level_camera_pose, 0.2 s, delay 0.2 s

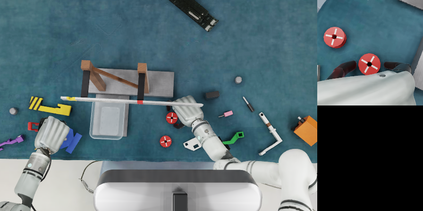R 51 1120 172, -46 86 -20, -39 0 92, 53, tips 0 95 121, -9 138 139, -14 82 80, -29 82 69, -48 84 66. L -359 1058 115, -30 94 16, 49 1 87, 17, tips -5 99 108, 14 114 135, 14 82 75, 29 81 63, 47 85 58. Camera 1135, 0 98 19, 100 0 0
R513780293454586480461500592053t500500500i500500500m500500500r500500500l500500500 L410765279470594516549501587017t500500500i500500500m500500500r500500500l500500500

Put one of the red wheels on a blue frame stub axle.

R513781293454586481461500592024t501504495i500494499 L410765279470594516549501587002
